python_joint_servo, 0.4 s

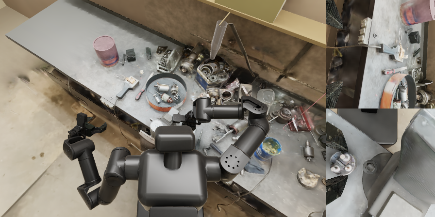R joints -91 -44 106 -125 -63 60 14, 333 -83 36, 0 26 -97, 100 0 -1, 49. L joints 18 21 46 -132 -4 54 -69, 379 448 142, 76 -30 -58, -37 -93 -2, 95. Camera -191 18 1293, 49 2 -87, 1 -100 -2
right.servo_j([-1.588, -0.768, 1.847, -2.175, -1.103, 1.039, 0.243])
right.gripper.move(0.049)
left.servo_j([0.312, 0.375, 0.810, -2.297, -0.063, 0.946, -1.207])
left.gripper.move(0.095)

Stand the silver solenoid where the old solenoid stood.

right.servo_j([-1.657, -0.790, 1.799, -2.222, -1.175, 1.093, 0.263])
right.gripper.move(0.005)
